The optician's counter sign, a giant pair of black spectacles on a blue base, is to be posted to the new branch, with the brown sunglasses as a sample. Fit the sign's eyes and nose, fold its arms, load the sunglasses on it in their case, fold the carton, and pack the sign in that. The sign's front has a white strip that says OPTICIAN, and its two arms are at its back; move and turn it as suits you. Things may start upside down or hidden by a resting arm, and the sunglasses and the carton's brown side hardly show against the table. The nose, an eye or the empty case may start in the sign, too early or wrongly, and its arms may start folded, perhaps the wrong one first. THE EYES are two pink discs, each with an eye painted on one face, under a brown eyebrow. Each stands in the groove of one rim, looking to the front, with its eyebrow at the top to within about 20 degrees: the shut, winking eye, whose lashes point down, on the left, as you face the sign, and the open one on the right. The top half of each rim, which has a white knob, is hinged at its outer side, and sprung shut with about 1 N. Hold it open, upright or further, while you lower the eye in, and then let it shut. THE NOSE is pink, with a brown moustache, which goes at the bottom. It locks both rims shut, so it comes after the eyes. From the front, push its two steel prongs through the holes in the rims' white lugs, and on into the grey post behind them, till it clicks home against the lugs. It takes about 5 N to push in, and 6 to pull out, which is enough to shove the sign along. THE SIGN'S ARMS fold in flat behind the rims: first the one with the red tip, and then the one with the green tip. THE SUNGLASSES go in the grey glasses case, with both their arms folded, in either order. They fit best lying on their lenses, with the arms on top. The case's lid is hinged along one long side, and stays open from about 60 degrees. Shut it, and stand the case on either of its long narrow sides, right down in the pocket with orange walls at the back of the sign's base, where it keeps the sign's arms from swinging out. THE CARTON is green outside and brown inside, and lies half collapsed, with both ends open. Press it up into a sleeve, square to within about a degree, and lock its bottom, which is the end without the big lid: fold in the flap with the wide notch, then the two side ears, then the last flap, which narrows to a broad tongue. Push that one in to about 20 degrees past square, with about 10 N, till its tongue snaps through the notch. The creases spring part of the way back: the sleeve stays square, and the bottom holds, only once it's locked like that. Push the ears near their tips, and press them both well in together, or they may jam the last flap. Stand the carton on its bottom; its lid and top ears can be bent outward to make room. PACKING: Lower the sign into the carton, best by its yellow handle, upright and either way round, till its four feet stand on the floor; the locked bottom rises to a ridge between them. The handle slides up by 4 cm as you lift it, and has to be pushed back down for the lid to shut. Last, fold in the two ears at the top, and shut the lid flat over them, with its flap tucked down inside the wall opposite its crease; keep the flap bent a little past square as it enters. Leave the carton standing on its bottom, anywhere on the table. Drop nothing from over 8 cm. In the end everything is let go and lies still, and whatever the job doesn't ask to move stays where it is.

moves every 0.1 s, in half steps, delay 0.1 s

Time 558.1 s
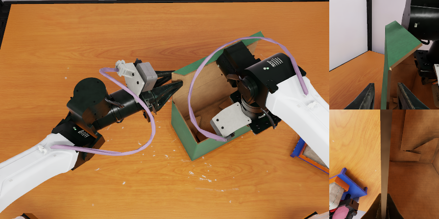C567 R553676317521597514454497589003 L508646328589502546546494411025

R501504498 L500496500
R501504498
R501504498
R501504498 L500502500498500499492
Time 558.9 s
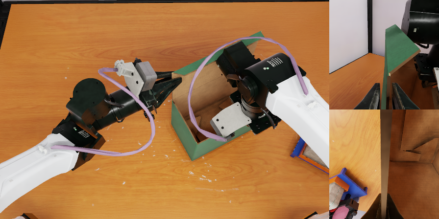C567 R553676317521597514454497589003 L508644328589499546546494411009

R501504498 L500504500499500502495
R501504498
R501504498
R501504498
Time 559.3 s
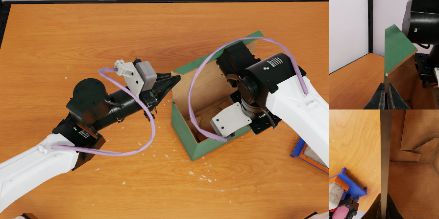C567 R553676317521597514453497588003 L508644328588499547546494412003

R501504498
R501504498
R501504498
R501504498
R501504498
R501504498
R501504498
R501504498
R501504498
R501504498
R501504498
R501504498
R501504498
R501504498 L496504505493500497498
R501504498 L493506510485500494498
R500504500 L488508521472500485498
R500504500 L486510527461502480498
R501504498 L489510526464502482498
R501504498 L490512522466502483498
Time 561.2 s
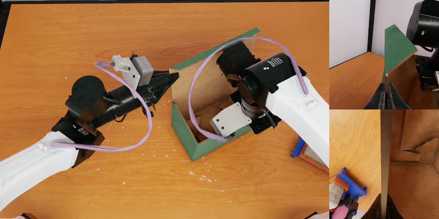C567 R553676317521597514453497588003 L507645331588499547546483413003

R501504498 L491512520468502484498
R501504498 L491514520468502484498
R501504498 L492514518470502484498
R501504498 L490514517470502484498
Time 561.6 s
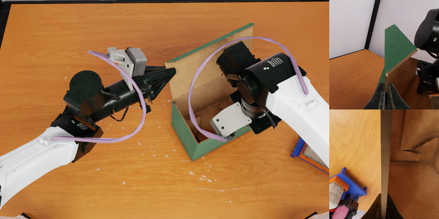C567 R553676317521597514453497588003 L505645333588499547544469416003

R501504498 L490514517470502484498
R501504498 L494512513477502488498
R501504498 L497510507482502492498
R501504498 L498508504489502495498
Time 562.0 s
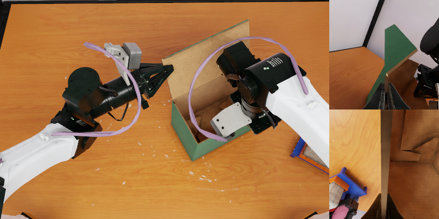C567 R553676317521597514453497588003 L504646335588499547542458420003

R501504498 L499508502491502496498
R501504498 L499508502493502497498
R501504498 L499506502493502497498
R501504498 L499506502493502497498
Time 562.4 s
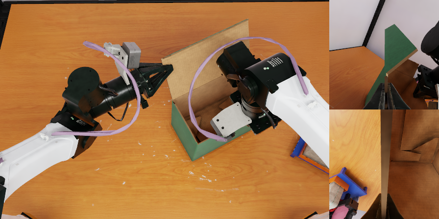C567 R553676317522597514453497588003 L504647336588499547542456420003

R501504498 L499506502493502497498
R501504498 L499506502493502497498
R501504498 L501506503493502497498
R501504498 L502506501495502498498
R501504498 L500506500
R501504498 L500506500
R501504498 L500506500
